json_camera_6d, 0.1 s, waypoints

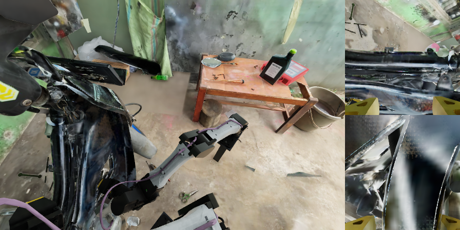R -286 300 680, -89 -12 44, -26 -65 -71, 43. L -265 197 310, -71 -17 68, 3 -98 -21, 39. Camera 1151, 0 -58 -81
{"right": {"position": [-0.286, 0.300, 0.680], "rotation": [-0.370, 0.747, -0.552, -0.261, -0.654, -0.710], "gripper": 0.043}, "left": {"position": [-0.265, 0.197, 0.310], "rotation": [-0.700, 0.125, -0.703, 0.035, -0.977, -0.209], "gripper": 0.039}}

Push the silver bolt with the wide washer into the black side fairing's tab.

{"right": {"position": [-0.288, 0.297, 0.680], "rotation": [-0.371, 0.753, -0.543, -0.270, -0.647, -0.713], "gripper": 0.000}, "left": {"position": [-0.266, 0.198, 0.310], "rotation": [-0.700, 0.126, -0.703, 0.037, -0.976, -0.212], "gripper": 0.040}}
